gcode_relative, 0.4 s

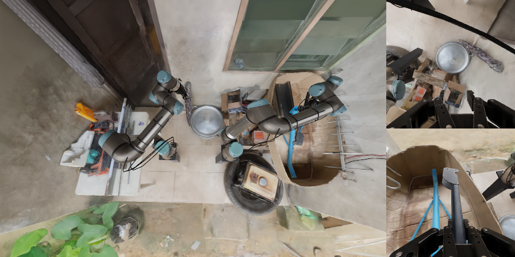R 251 -800 346, -38 7 -92, 17 99 0, 25. L 381 108 420, 18 -38 -91, 91 42 0, 50. Camera -204 33 1351, 32 2 -95, 3 -100 -1

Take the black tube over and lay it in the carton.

T1 G91 G1 X-53.9 Y-79.4 Z-51.4 A0.0 B0.4 C4.3 S0.0
T2 G91 G1 X0.0 Y0.1 Z-0.3 A0.0 B0.0 C0.0 S49.5
